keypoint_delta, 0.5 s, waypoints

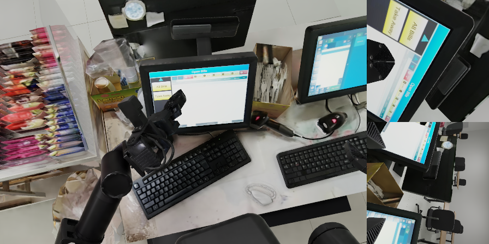R 453 750 198, -54 28 80, 82 -3 57, 103. L -9 852 326, 37 46 81, 76 -65 1, 0. Camera 1145, 0 96 27, 100 0 0

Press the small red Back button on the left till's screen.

L501498498499498500499498500
